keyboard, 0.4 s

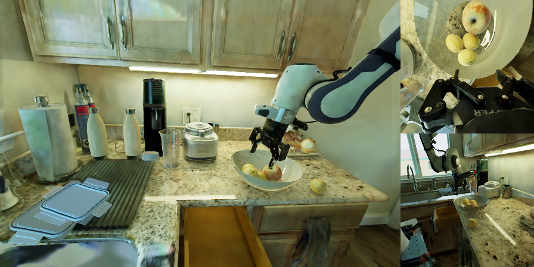R 248 283 565, -14 98 14, 51 19 -84, 82. Camera 439, 2 32 95, 100 -5 0

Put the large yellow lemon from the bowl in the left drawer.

> d4 f25 w17 k3 q1 l1
